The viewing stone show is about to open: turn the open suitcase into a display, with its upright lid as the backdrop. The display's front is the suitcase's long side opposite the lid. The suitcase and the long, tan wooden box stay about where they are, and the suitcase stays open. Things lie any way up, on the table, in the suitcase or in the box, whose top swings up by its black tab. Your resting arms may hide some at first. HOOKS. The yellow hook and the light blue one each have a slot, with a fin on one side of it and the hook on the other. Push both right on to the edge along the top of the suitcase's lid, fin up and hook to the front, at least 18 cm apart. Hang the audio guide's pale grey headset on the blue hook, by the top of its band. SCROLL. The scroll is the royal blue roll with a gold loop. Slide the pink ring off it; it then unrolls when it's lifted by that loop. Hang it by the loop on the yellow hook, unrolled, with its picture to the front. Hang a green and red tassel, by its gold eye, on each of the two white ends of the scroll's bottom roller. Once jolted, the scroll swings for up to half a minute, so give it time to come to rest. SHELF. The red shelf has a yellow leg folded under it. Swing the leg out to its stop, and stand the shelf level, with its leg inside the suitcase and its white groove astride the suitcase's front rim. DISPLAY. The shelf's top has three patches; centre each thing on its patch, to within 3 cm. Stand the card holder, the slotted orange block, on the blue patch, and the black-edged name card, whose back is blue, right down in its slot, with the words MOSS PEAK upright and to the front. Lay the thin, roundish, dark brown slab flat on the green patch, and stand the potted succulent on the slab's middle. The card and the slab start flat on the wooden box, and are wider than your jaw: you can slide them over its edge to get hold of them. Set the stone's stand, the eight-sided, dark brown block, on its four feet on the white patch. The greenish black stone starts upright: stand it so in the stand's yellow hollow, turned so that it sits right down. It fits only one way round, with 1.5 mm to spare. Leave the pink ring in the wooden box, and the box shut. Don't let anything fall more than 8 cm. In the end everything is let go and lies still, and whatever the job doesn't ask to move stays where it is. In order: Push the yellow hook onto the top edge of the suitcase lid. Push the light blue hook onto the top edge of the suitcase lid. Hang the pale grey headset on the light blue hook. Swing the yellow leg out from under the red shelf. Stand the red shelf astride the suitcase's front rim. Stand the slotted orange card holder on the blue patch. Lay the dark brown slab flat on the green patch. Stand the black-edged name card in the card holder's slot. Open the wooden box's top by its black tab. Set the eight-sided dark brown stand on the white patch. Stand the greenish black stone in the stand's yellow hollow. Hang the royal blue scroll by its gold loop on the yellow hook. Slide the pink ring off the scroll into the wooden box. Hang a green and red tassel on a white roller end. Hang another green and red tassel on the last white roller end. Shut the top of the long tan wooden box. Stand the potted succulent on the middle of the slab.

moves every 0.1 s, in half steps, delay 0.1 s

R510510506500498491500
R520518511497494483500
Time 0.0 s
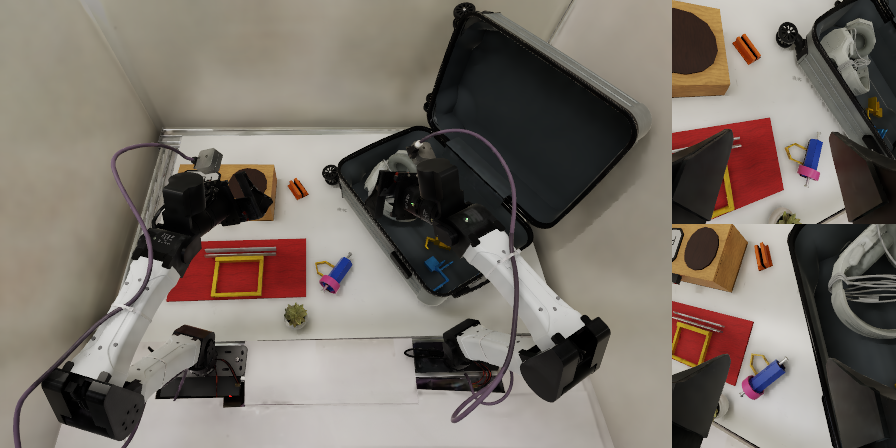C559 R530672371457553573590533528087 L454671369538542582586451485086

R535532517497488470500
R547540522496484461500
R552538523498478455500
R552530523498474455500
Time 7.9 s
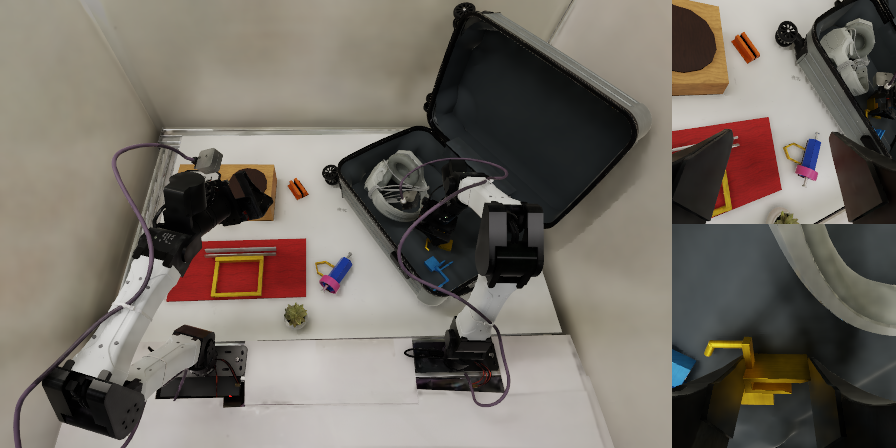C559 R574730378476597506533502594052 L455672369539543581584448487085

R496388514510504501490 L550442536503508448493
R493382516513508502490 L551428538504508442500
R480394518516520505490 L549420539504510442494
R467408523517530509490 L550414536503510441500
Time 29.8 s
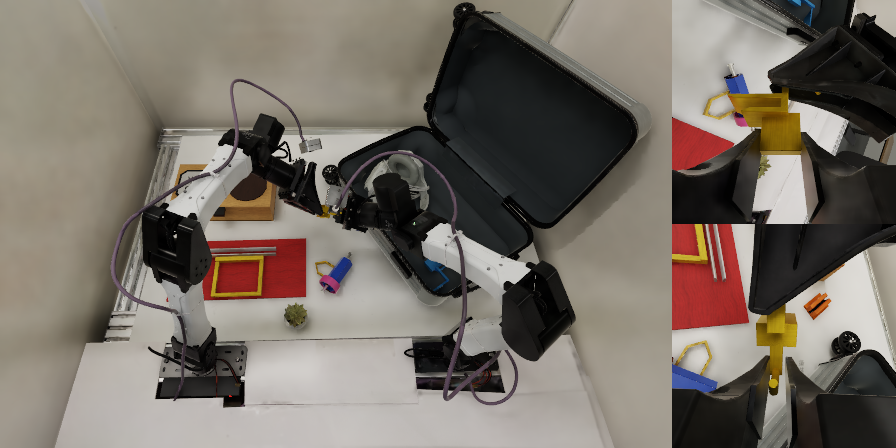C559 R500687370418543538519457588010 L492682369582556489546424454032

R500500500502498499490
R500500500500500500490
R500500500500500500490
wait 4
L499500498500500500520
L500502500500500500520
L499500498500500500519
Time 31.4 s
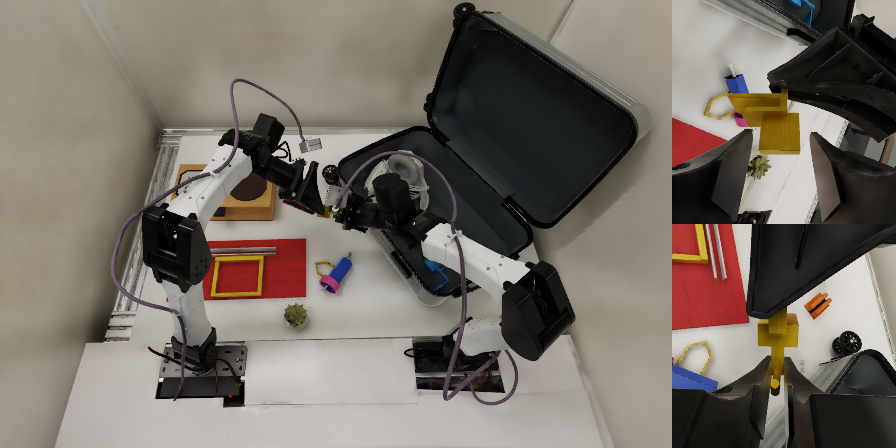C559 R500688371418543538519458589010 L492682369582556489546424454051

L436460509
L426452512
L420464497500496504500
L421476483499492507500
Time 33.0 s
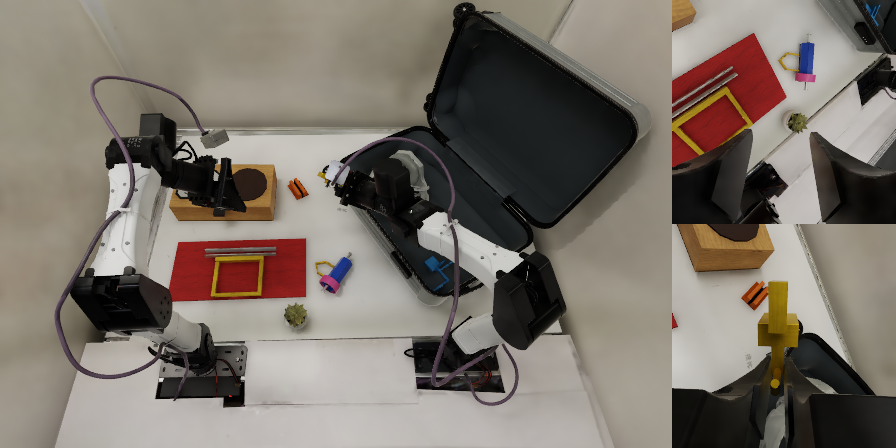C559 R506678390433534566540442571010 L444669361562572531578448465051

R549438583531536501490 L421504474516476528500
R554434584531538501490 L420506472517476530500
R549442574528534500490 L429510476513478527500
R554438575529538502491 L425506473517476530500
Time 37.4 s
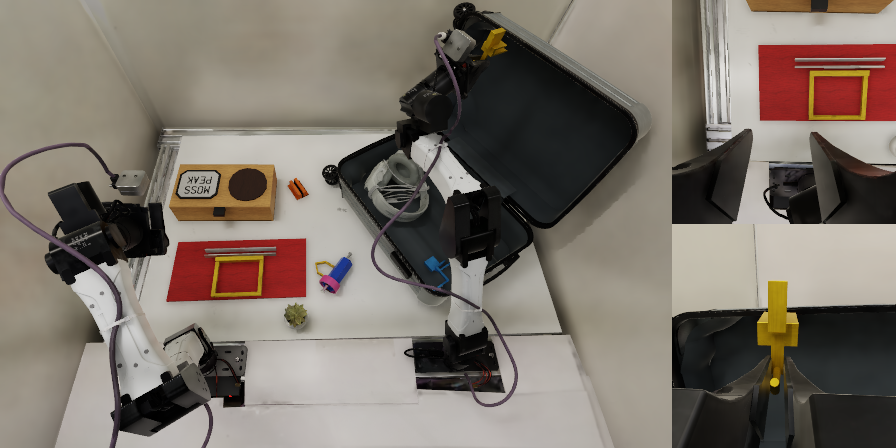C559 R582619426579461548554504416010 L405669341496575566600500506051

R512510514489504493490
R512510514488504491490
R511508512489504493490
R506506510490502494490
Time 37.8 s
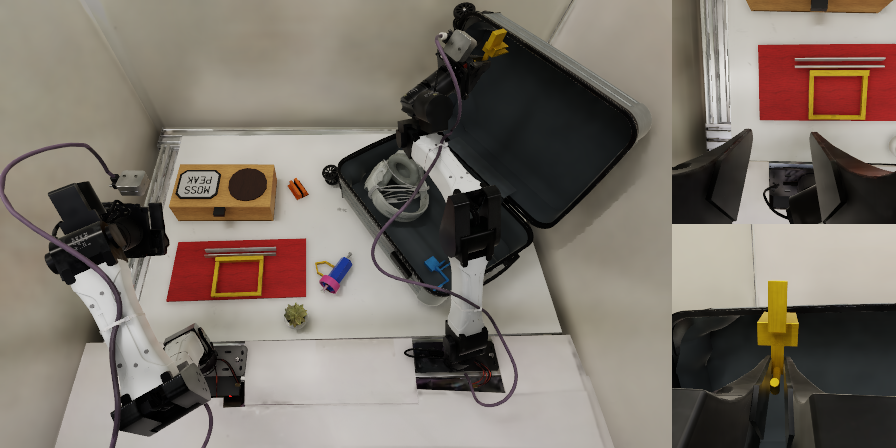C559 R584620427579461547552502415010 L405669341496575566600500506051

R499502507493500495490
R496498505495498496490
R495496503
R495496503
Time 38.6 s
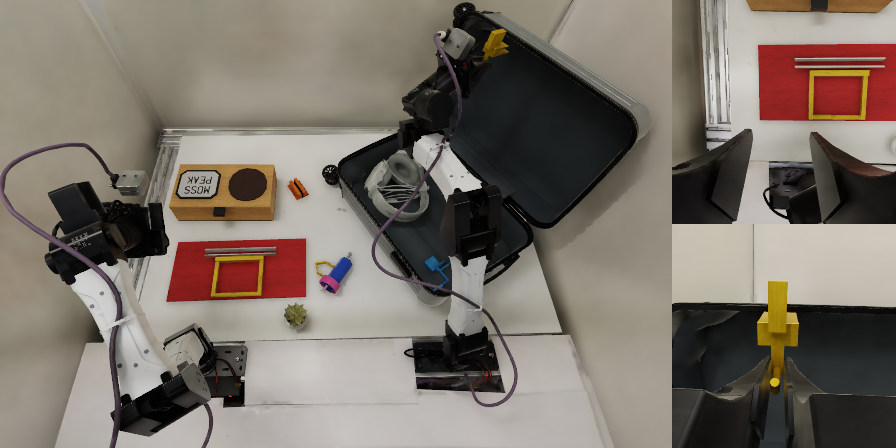C559 R584621428578461549552497414010 L405669341496575566600500506051

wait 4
R504504500
R510510501
R517516506503500498490
R523522508
R526524509
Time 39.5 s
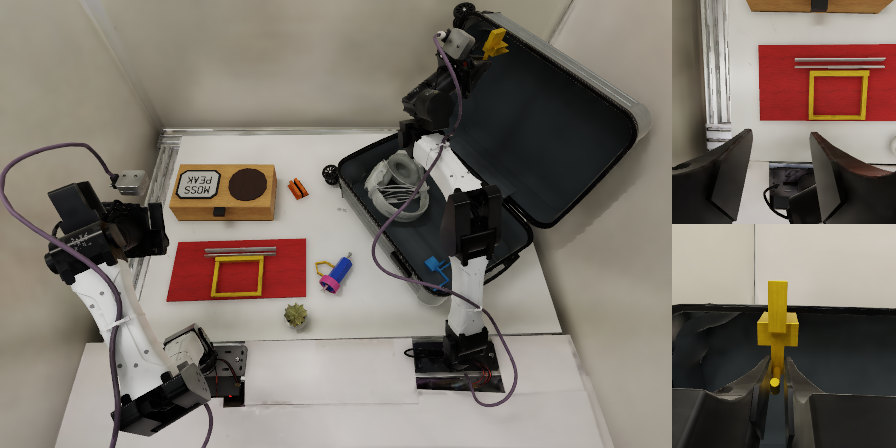C559 R585621429578460549552497415010 L405669341496575566600500506051

R526524509
R523518508
R518516508
R519518510
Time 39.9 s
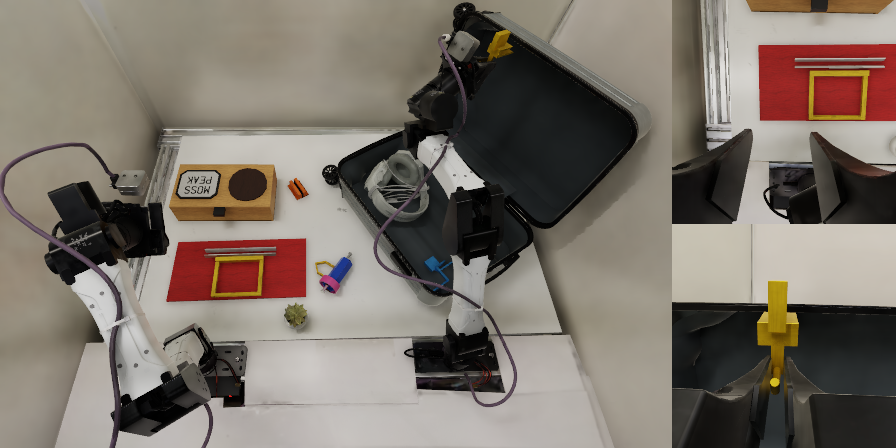C559 R588622429578460548552498414010 L405669341496575566600500506051

R519518512
R520520514
R514520513
R509520511
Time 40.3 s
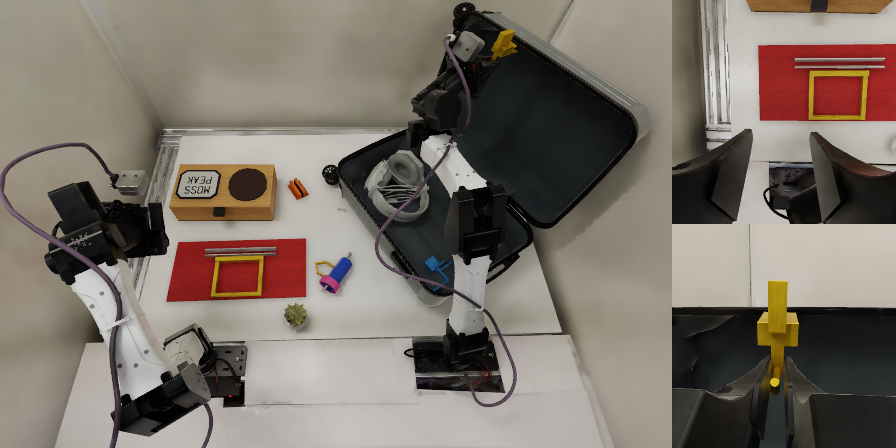C559 R590622430578459548552499414010 L405669341496575566600500506051

R506520510
R505520509
R505520509
R505518509
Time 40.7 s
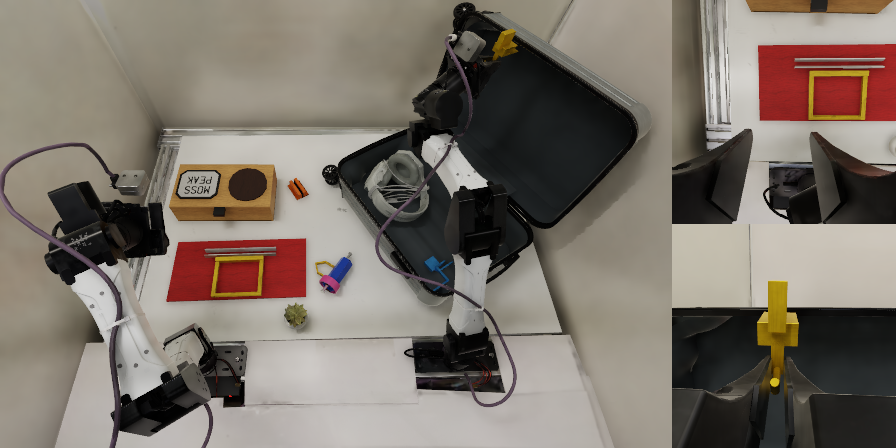C559 R590622430578459548552500415010 L405669341496575566600500506051

R504518507
R501514506
R500512504
R499508503
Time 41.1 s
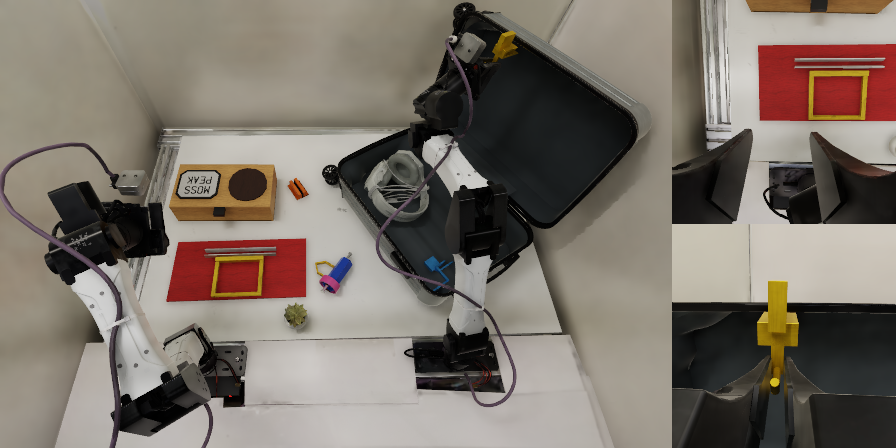C559 R591624431578460548552498415010 L405669341496575566600500506051

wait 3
R502494499
R502490499
R502484499
R502476499
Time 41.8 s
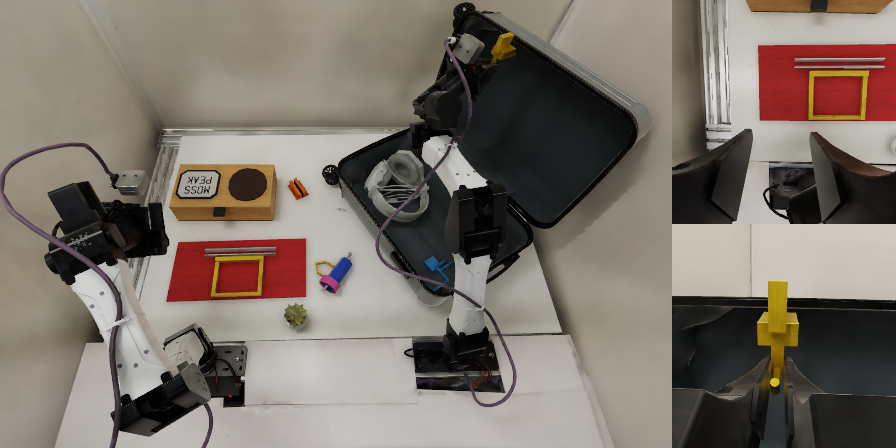C559 R591625432578460549552497415010 L405669341496575566600500506051

R503474498
R502466496
R504460495507500501490
R504460495508500502490
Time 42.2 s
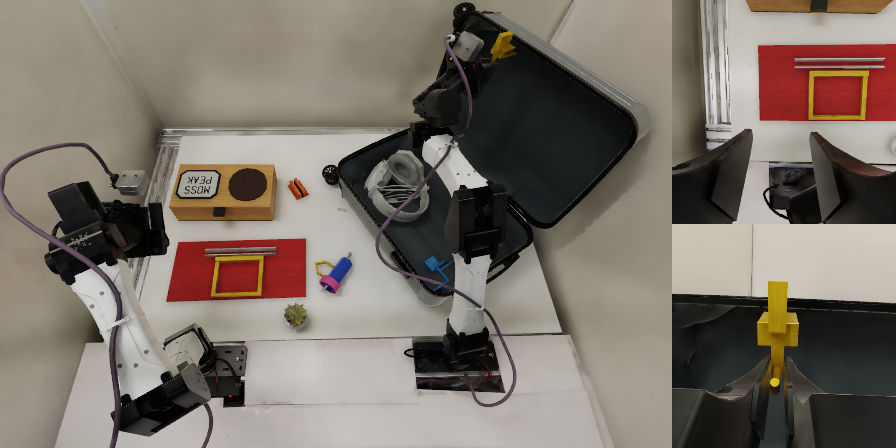C559 R591624432578461549552495415010 L405669341496575566600500506051

R504460495507500501490
R504462495505500502490
R502466496
R502464495
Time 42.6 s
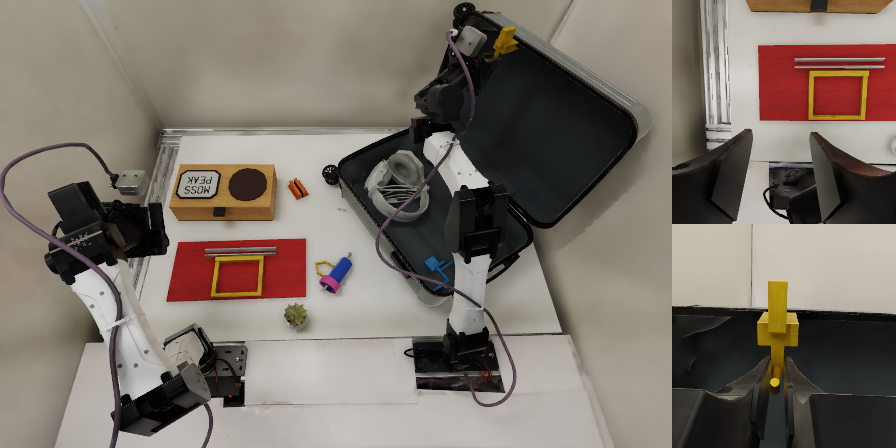C559 R591621432578461549552496415010 L405669341496575566600500506051

R503462494505500502490
R503462494507500501490
R504456491508500502490
R505450488510500501490
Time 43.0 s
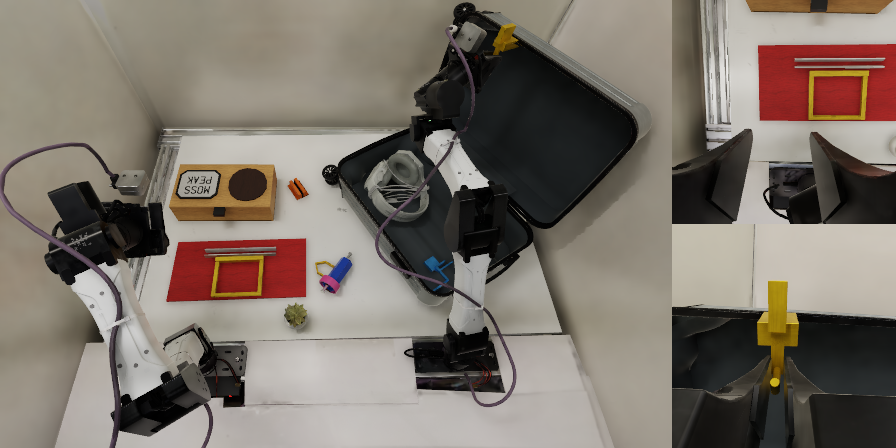C559 R591621434578462550552493415010 L405669341496575566600500506051

R506446485513500502490
R500500500500500500490
R500500500
hold
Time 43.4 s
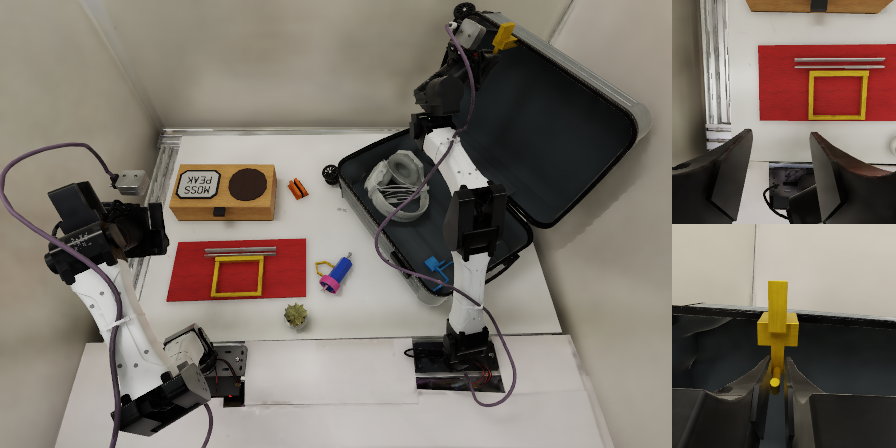C559 R591622435578463551551491415010 L405669341496575566600500506051

R501494497
R502492495
R505490497
R509490500
R514488504
R517488506
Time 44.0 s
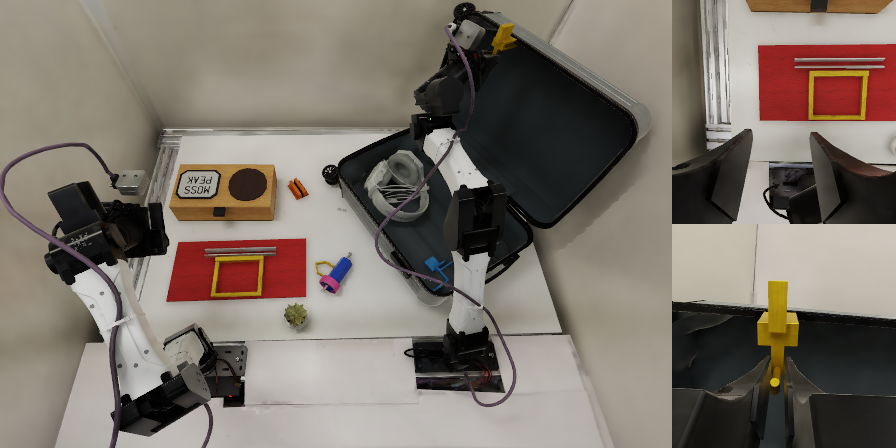C559 R591622435578463551552491415010 L405669341496575566600500506051

R519486510
R521486509
R524490510
R528490509
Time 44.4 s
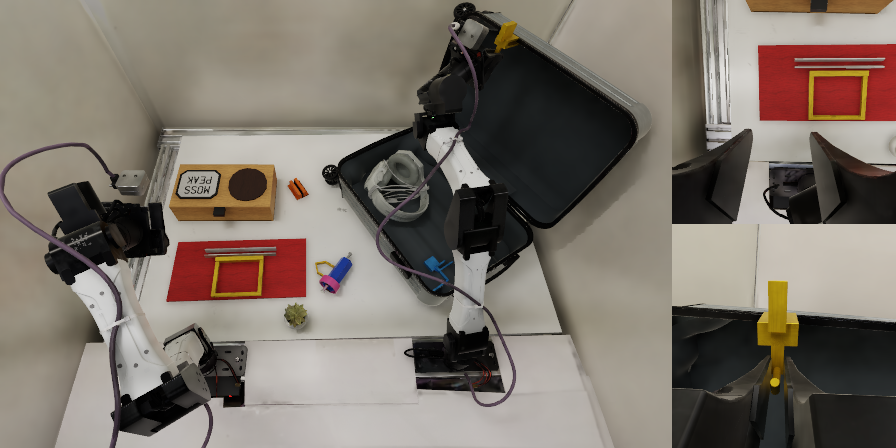C559 R593622437577462551553493415010 L405669341496575566600500506051

R530492508
R533492509
R534494511
R534494511
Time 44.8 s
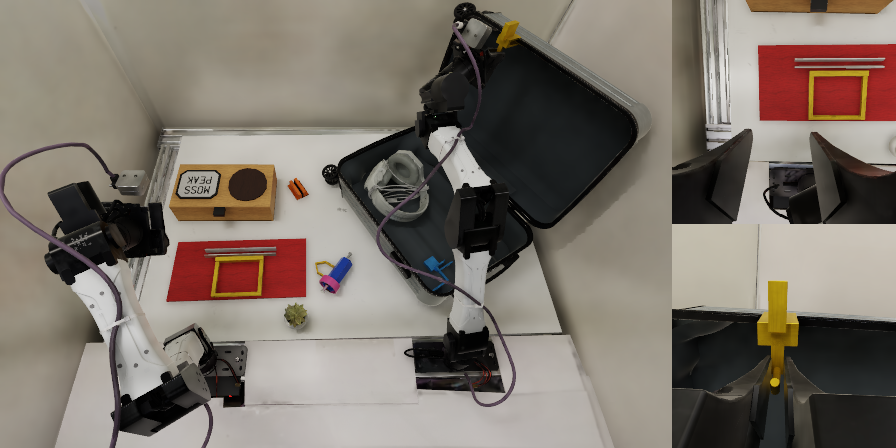C559 R594622438577462551553494416010 L405669341496575566600500506051

R532492507
R527492503496504498490
R523490501496504498490
R521490500496504498490
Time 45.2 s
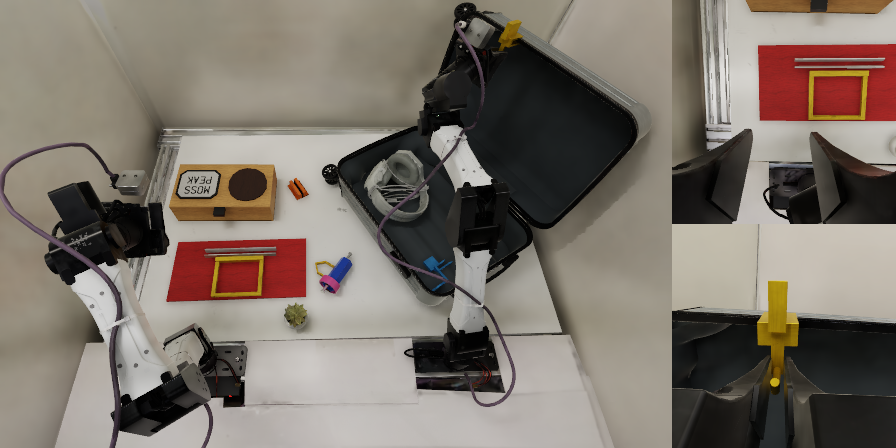C559 R596622439577462552553494416010 L405669341496575566600500506051

R520490498
R520490498
R517490497
R514490497
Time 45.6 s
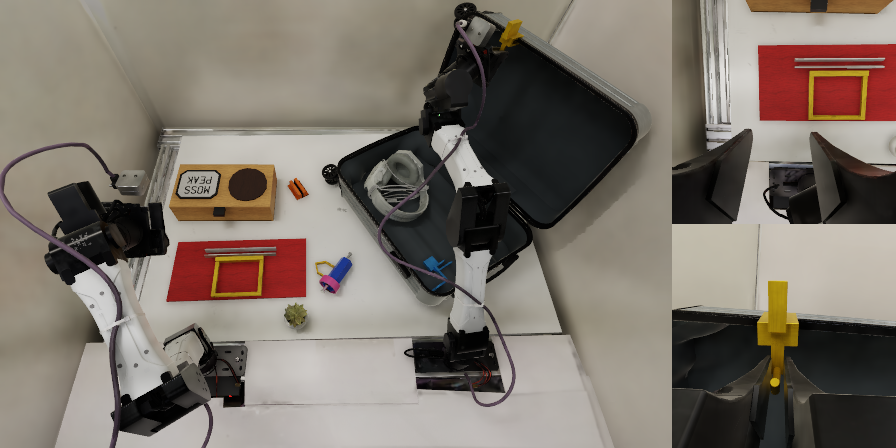C559 R597622440577463552553492416010 L405669341496575566600500506051

R513490495
R508490493
R505490493
R505490493
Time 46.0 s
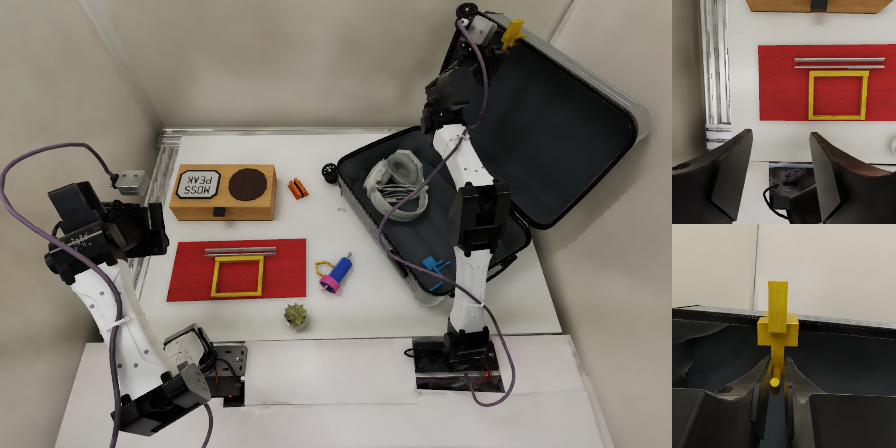C559 R598623440577463552553491415010 L405669341496575566600500506051

R505490493
R503490494
R503490494
R503490494
R502492495
R502492495504502502522
R502492495504502502522
R502492495504502502520
R481510504
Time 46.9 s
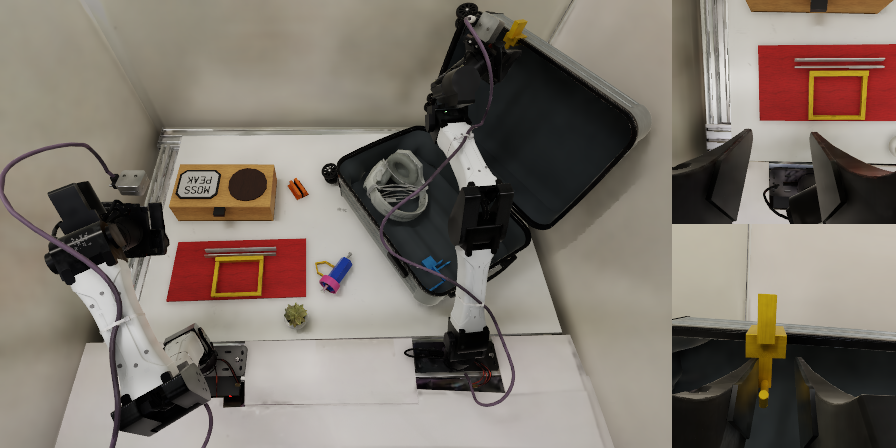C559 R602619438579462548549493413031 L405669341496575566600500506051

R468518509498494501500
R473516509
R475518509
R468522504497496502500
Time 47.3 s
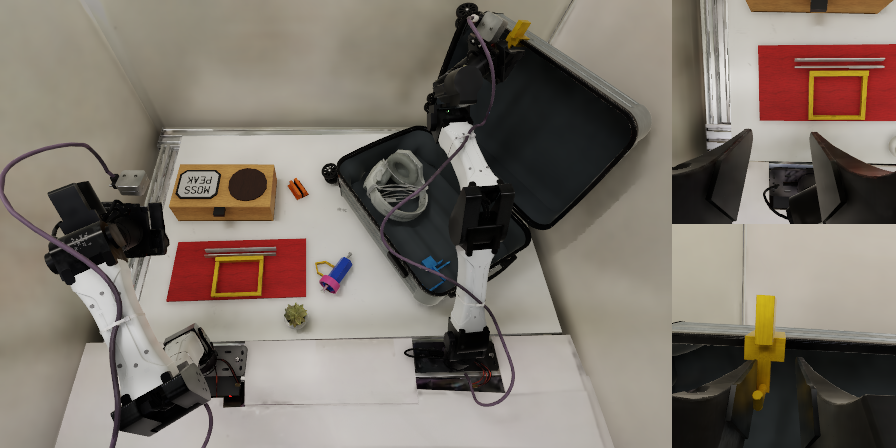C559 R601619438578461548550494414031 L405669341496575566600500506051

R465528499494496501500
R461530488494498501500
R462524473
R478502469
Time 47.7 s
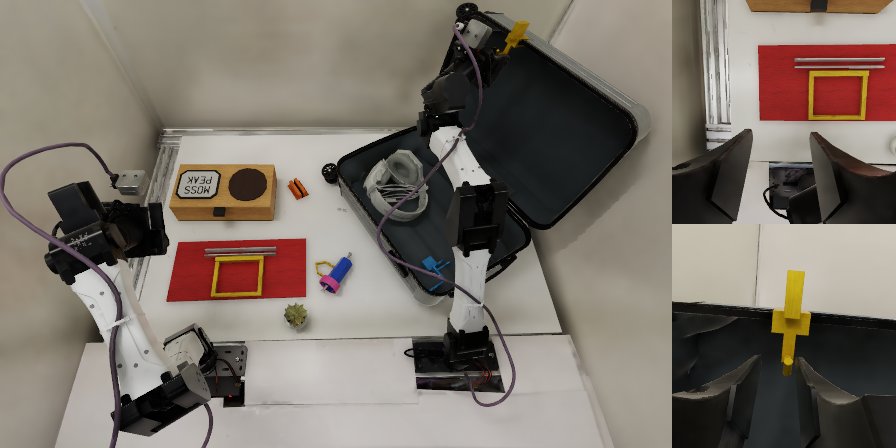C559 R594627440576463553553490416031 L405669341496575566600500506051

R481480458504504502500
R489462451509506504500
R488464450506506503500
R488468454506504503500
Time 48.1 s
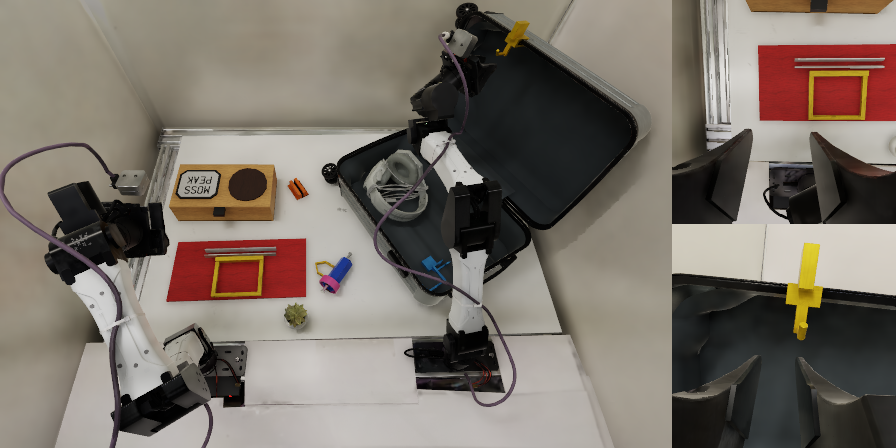C559 R589628438577463552553490416031 L405669341496575566600500506051

R488474459
R494474462
R495474464
R495474464
